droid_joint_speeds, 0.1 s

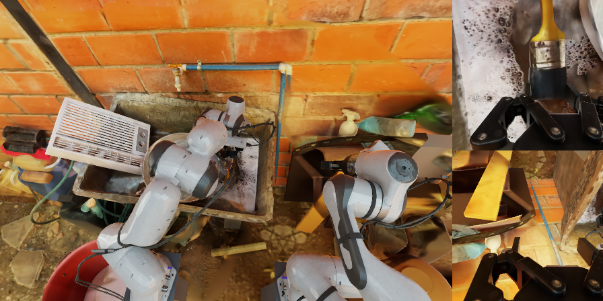R joints -4 -63 -7 -160 -3 126 -8, 349 -363 406, 48 0 -87, 1 100 1, 89. L joints -37 43 16 -89 -17 119 -10, 587 20 61, -19 2 -98, 11 99 0, 57. Camera -109 21 1187, 53 2 -85, 7 -100 2

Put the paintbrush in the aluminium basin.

[0.00, 0.00, 0.00, 0.00, 0.00, 0.00, 0.00, 0.00, 0.00, 0.00, -0.01, 0.00, 0.01, 0.00, -0.01, 0.81]
